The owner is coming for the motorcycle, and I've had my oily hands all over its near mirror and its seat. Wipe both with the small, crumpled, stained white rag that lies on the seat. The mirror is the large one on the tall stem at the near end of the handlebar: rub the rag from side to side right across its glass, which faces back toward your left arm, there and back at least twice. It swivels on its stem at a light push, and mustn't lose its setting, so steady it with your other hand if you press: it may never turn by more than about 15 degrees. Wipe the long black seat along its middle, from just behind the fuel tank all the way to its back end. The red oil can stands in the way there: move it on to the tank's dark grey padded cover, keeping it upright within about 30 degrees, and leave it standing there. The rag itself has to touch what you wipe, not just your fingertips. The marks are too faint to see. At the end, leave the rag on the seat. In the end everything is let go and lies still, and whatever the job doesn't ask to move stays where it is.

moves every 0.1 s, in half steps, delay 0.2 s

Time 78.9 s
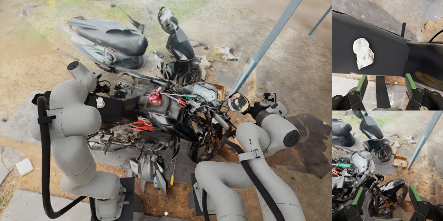C558 R607698386494556582600502507090e569662225 L385752434514598514596483521080e410636324

L449534533506490494505
L456528533505492496505
L460524532505492496500
L466520532505494496500
L472516530505496496500
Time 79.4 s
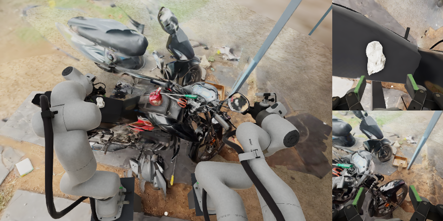C558 R607698386494556582600502507090e569662225 L376759435515598516593481530086e408639329

L474514529506498498500
L475514529506498498500
L477514528506498498500
L477514526506500498500
L479510526506500498500
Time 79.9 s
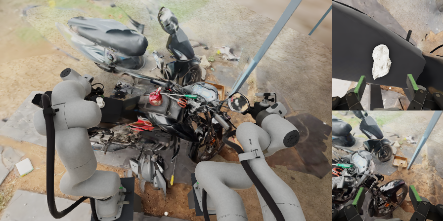C558 R607698386494556582600502507090e569662225 L372762436515597517592480534086e407640331

L483506526506502498500
L489502524506502498500
L491500526506504498500
L493500523506504498500
L493502523506504498500
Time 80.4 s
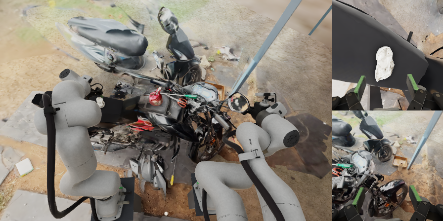C558 R607698386494556582600502507090e569662225 L371763436515597517591480536086e406641333

L493502519
L493504513
L496502508
hold
hold
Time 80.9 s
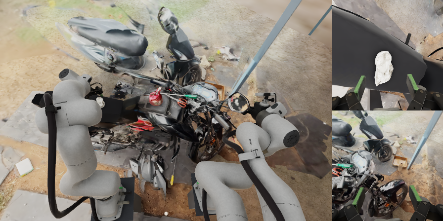C558 R607698386494556582600502507090e569662225 L370763439516597519592478534086e406642334

L499496496
L501498496
L503498495
L503498495
L505498494
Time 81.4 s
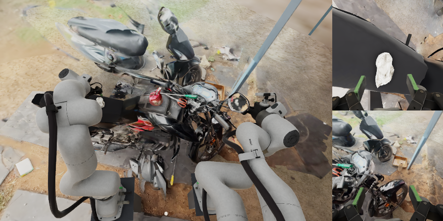C558 R607698386494556582600502507090e569662225 L369763440516597519592478534086e406643335

L505498494
L505498494
L505498494
L512522490499514498500
L519540486499526498500
L520552483499530498500
L515558489500522500500
L509556495500514500500
L503548501500506500500
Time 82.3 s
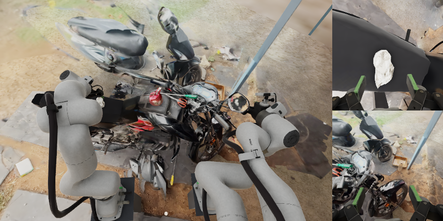C558 R607698386494556582600502507090e569662225 L372768437519597517595477522086e406644336

L497540505
L496532508
L494528508
L495528510
L495528510
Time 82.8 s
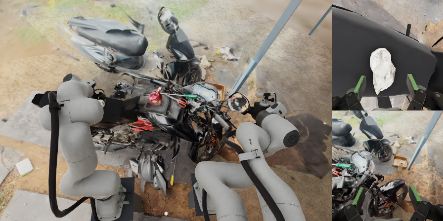C558 R607698386494556582600502507090e569662225 L373774436520597515595477519086e406646339

L495526510
L493522511503500501460
L493516511503500501460
L493514511503500501460
L497520505503500501460
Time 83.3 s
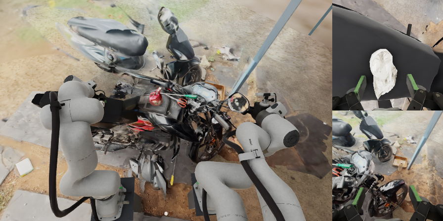C558 R607698386494556582600502507090e569662225 L373776436520597516596477519069e406647339

L501522504500500500460
L503522501500500500460
L500522500500500500464
L497518499499500503465
L497518499499500503465
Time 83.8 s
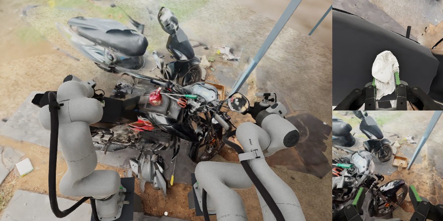C558 R607698386494556582600502507090e569662225 L373776437520596517595477519036e405647339

L497518497499500503465
L497518497
L497518497
L497518497
L497518497
L497518497
L497518497
L497518497
L497518497
L497518497
L497518497
L497518497
L497518497
L497518497
L497518497
L497518497
L497518497
L497518497
L497490497
L497464497
L497416497
L497368497
L498374494
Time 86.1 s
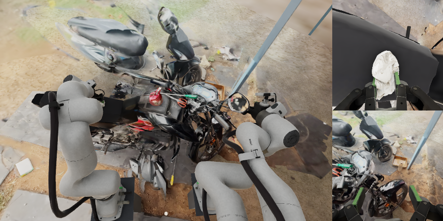C558 R607698386494556582600502507090e569662225 L373775438520596517596477518035e405646338

L499398490
L499436484
L498468482494496502490
L501484483494496502490
L503490489
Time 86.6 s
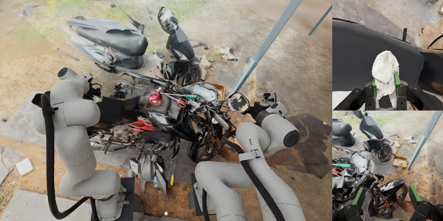C558 R607698386494556582600502507090e569662225 L372760438520596517596477517035e405642333

L502492493
L501494497
L497494499
L498496501500500500468
L498498501500500500468
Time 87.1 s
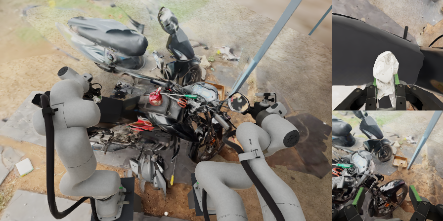C558 R607698386494556582600502507090e569662225 L373759437519597516596478519033e406641332

L501500502500500500468
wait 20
L511478488504508501490
L526456475508514504490
L540434460510520505490
L540438460509518503490
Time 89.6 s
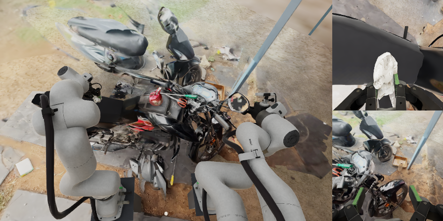C558 R607698386494556582600502507090e569662225 L373758437519597516596479517032e406639329

L546430452511520503490
L548430445514522504490
L551428442514526506490
L543442451512522505490
L545440450514524504490
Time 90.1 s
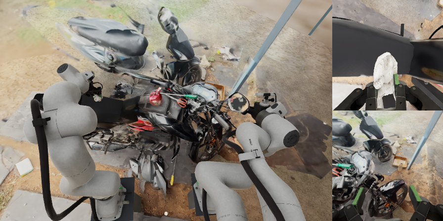C558 R607698386494556582600502507090e569662225 L380746431518597518598481506032e407633319

L545438450514524504490
L549432449514526506490
L541444458514522504490
L544440455514524504490
L545438450514524504490
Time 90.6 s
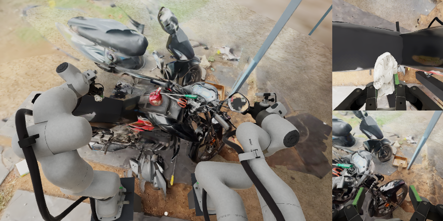C558 R607698386494556582600502507090e569662225 L388735424517596521599484494032e408628304

L550432447514528506490
L543444455511522503490
L548442452511524503490
L553442448511526503490
L559436446512528505490
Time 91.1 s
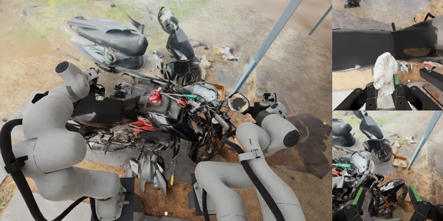C558 R607698386494556582600502507090e569662225 L395724418516596525598488482032e408626290

L549450455509524501490
L553448454511524503490
L557448453511526503490
L564444449512528505490
L573442446512532505490
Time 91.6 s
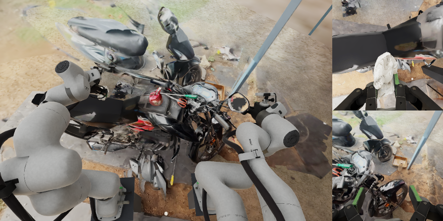C558 R607698386494556582600502507090e569662225 L403714412516595528595493470032e408626278

L577440444512532505490
L578442446514532504490
L580446448511532503490
L582450447509532501490
L581454450508532500490
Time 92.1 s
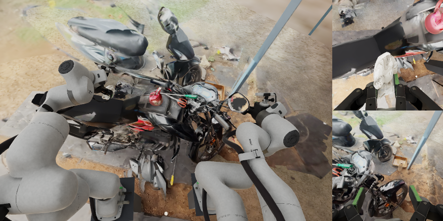C558 R607698386494556582600502507090e569662225 L416703404517594531590498456032e407628266

L584456453506534498490
L586458454505534496490
L589460455505534494490
R495490489505490503489 L594460458504534492490
R487480479510482505489 L599458461503534491490
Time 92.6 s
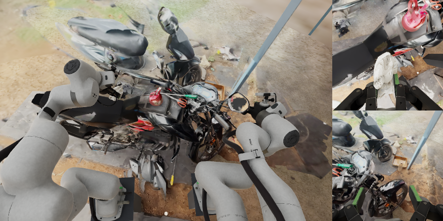C558 R607698386494556582600502507090e569663224 L431696397521593530581501442032e405630258

R480468471515474508489 L601458462503536491490
R470454465520466510488 L604458465503536491490
R461444462523464512488 L605460467501534491490
R456442461525462513488 L607460467501534489490
R461450470522470510500e530598463 L580468475501528489490
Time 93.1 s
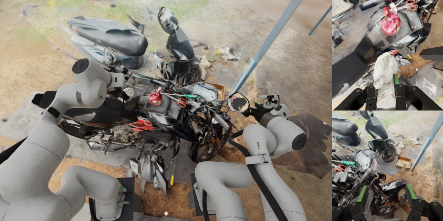C558 R608696382483554583598504517068e571670221 L447690391526593527570501429032e402631256

R462452472522470510489 L581470477501528489490
R462454472522468510489 L585472478501528489490
R461452468522466510489 L601472475501532489490
R467456475519472509500e517556486 L586476479500526492490
R466454473520472510488e513550489 L589476483500528492490
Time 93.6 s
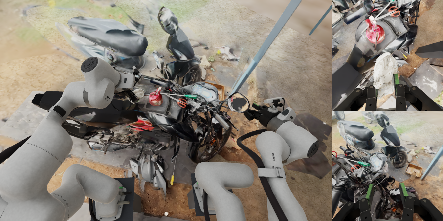C558 R604691377468545583594507533057e575682216 L461686386531592524560500420032e401631257

R465454469520470510489 L593478483500528492490
R466454465522468510489 L604476484497532490490
R470458472519472509500 L589480489498526492490
R468454470522470510488e513528496 L591480490498528492490
R465450469523468512488e512520498 L595478489498530492490
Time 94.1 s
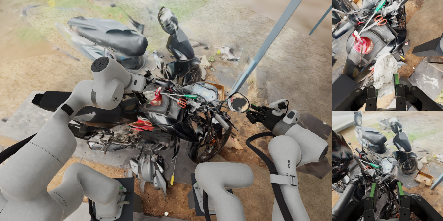C558 R601686372454538580588509546045e577687215 L475683381535591521549501413032e401630259

R466452465522466510489 L606476484497532490490
R476464472517476507500 L588480487497528490490
R476462472519474509489e511504503 L593480488497528490490
R472458471520472510489e516502503 L594478487498530492490
R471456467522468510489 L605476482498532492490
